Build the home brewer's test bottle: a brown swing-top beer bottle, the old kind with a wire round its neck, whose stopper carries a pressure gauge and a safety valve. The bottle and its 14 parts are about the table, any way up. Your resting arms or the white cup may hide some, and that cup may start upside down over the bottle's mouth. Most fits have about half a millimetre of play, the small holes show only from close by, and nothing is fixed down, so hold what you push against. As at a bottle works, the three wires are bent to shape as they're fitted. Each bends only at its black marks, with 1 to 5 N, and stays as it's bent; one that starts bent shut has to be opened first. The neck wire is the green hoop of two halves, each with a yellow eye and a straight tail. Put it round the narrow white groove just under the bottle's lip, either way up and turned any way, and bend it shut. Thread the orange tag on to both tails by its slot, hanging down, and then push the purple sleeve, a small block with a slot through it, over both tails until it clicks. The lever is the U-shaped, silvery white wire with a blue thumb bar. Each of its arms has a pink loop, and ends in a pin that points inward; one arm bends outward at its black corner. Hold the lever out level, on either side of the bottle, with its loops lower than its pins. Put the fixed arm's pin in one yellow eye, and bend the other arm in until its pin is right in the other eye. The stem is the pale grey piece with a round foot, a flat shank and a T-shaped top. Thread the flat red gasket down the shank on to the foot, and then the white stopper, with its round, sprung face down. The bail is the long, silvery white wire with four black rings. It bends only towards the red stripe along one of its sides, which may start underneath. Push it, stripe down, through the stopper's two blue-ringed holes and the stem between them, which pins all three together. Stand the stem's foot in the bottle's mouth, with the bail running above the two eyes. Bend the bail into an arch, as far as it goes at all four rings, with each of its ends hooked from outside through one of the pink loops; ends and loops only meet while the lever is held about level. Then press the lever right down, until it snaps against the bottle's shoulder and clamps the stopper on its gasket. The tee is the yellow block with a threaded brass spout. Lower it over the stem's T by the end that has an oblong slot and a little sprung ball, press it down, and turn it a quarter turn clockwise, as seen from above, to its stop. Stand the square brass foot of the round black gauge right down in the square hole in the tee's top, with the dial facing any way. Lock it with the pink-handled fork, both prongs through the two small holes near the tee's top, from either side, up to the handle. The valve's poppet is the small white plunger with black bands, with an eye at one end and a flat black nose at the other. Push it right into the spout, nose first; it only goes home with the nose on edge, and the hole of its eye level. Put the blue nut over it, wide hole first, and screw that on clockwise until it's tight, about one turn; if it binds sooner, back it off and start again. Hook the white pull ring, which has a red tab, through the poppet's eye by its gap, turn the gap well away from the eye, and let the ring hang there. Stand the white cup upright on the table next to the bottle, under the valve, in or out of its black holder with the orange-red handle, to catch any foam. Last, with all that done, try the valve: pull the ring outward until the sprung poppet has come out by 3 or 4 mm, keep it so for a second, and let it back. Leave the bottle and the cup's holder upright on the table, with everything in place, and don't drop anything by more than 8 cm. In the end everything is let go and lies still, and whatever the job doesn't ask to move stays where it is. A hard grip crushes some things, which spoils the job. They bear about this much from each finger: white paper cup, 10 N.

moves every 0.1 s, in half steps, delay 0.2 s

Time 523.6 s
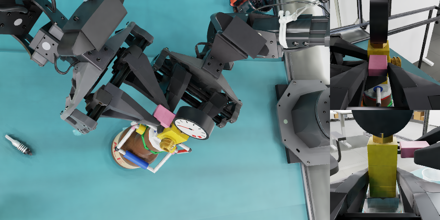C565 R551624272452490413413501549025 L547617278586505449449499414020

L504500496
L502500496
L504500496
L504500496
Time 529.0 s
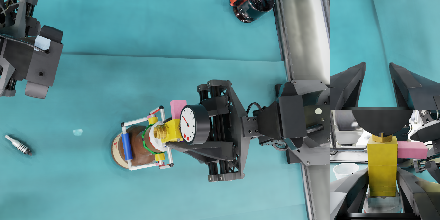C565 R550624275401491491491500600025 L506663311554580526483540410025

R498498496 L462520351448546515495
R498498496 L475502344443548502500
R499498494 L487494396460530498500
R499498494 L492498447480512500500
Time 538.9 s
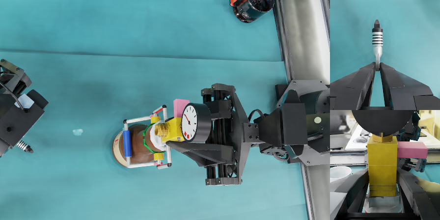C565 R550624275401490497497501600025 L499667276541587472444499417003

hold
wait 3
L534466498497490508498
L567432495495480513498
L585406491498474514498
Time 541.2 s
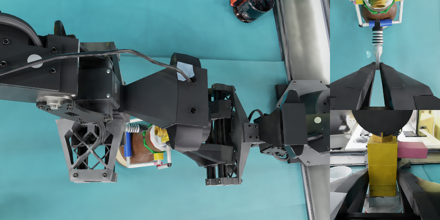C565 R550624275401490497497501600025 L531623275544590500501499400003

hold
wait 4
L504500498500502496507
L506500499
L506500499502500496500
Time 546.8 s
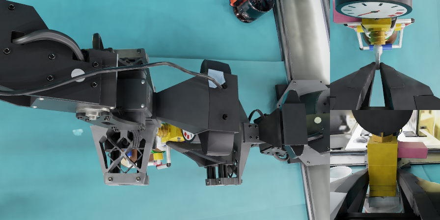C565 R550624275401490497497501600025 L541623274548588501501501400006

L498504500
L496504502
hold
hold
hold
L498504500
L498504500
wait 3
L490484503502502502500
L483466508
L496470540512514505500
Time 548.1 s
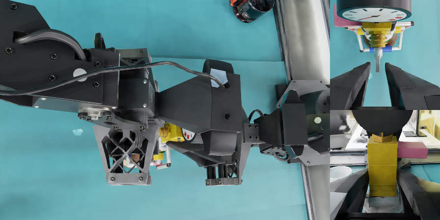C565 R550624275401490497497501600025 L541622274548588501501501400015

L514478572521524508500
L530514612526532517507
L538544635530540523507
L533556644525542527508
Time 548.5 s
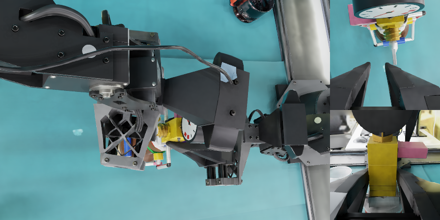C565 R550624275401490497497501600025 L541621281543590504487510401017

L525560643521542526505
L513560640518542524506
L505562637514542524500
L493562636510540523506
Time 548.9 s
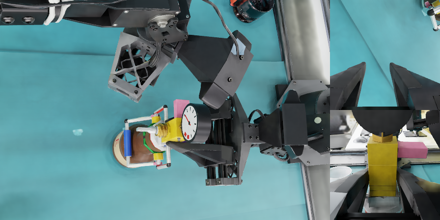C565 R550624275401490497497501600025 L546632306528595509456521413026

L485564635506540523500
L474566632502540520506
L468566629500540520500
L458568626496540518506
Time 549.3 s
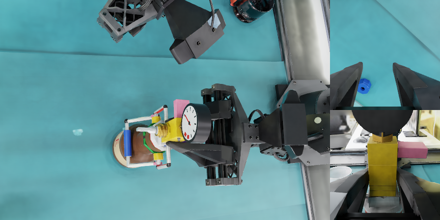C565 R550624275401490497497501600025 L544646329515599508429517432033

L451568621494540515505
L441570616493540513506
L435568614491540513500
L458538574493522507500
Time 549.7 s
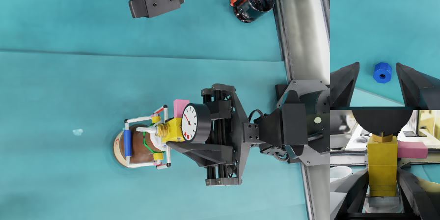C565 R550624275401490497497501600025 L536661350504600503410505456041

L482508534498506502500
L501488508
L510484499
L510484499
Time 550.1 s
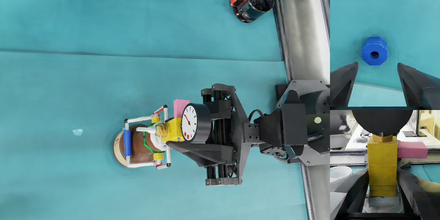C565 R550624275401490497497501600025 L528669362499600499405498468043

L508486499
L506488499
L502492500
L504490500
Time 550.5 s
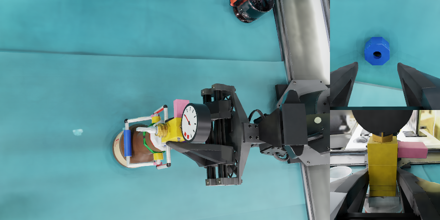C565 R550624275401490497497501600025 L529669362499600500405499468043

L502492500
L502492500
L502492500
L502494500
L500494500
L500494502
hold
L500496500
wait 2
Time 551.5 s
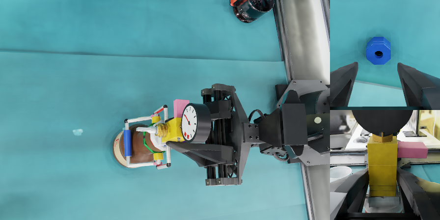C565 R550624275401490497497501600025 L529668362500600500405500468043

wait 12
L500504500
L500506498500496500500
L500514496
L500524496
L500528498
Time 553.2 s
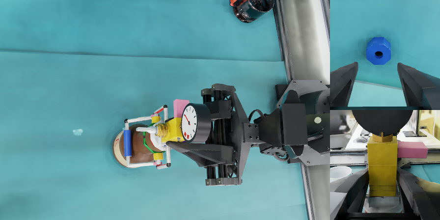C565 R550624275401490497497501600025 L529668362500600500406500467043

L498530500
L498532498
L496534500
L498532498
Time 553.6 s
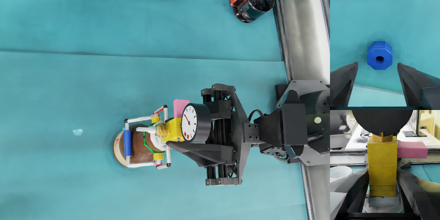C565 R550624275401490497497501600025 L530670362501600501406501467043

L496536498
L494542495
L494542495
L494536497
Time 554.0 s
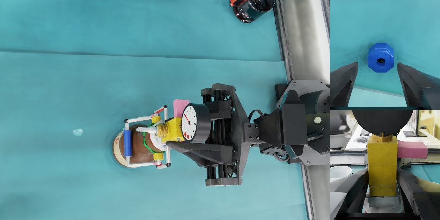C565 R550624275401490497497501600025 L530672362502600502406502467043

L494530497
L496526496
L494526497
L496526496
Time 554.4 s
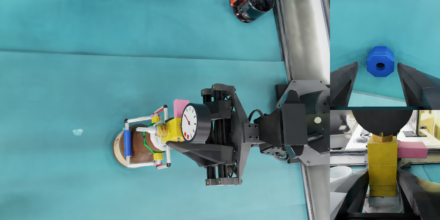C565 R550624275401490497497501600025 L530674362502600502406502467043

L496518500
L498508498
L500504500
hold
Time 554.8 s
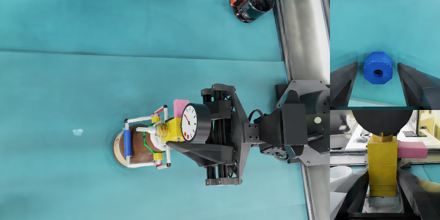C565 R550624275401490497497501600025 L529676362500600500406500467043

hold
hold
hold
hold
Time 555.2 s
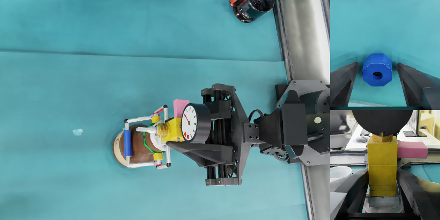C565 R550624275401490497497501600025 L529677361500600500406500467043

L500498500500498500460
L500498502500498498460
L500498500500500498471
L500498500500500498472
L500498500500500500472
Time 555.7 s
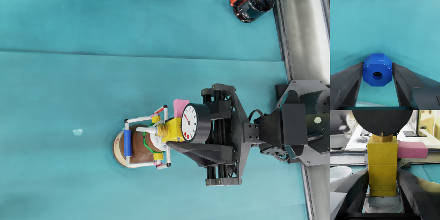C565 R550624275401490497497501600025 L529677361500600500406500466029

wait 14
L500466500
L500434500
L504416500502496498490
L508410499505492494490
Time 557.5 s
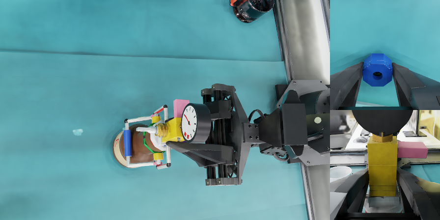C565 R550624275401490497497501600025 L529676361499600499406499466029

L522424486507474489490
L535434476512458483490
L552440451511432473490
L560446432510414465490
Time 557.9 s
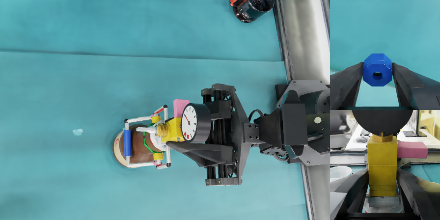C565 R550624275401490497497501600025 L530663360502600501411502455029

L561450422505406458490
L557456420499404454490
L547462421493412455490
L536464427489420455490
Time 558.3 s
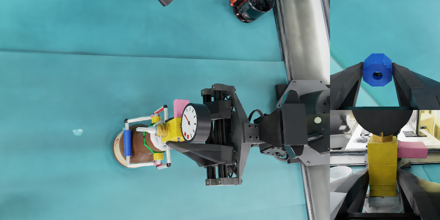C565 R550624275401490497497501600025 L540655349519598511451519415029

L530466429483424454490
L526466428479426453490
L520468428475428453490
L518468426471432453490
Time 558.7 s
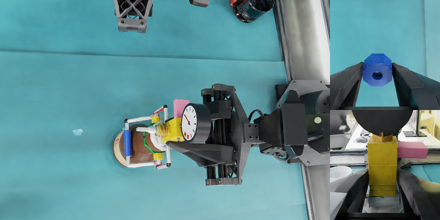C565 R550624275401490497497501600025 L547649336537591518509516402029

L512468425465434452490
L506470424461438452490
L500470426457440451490
L498472425453442453490
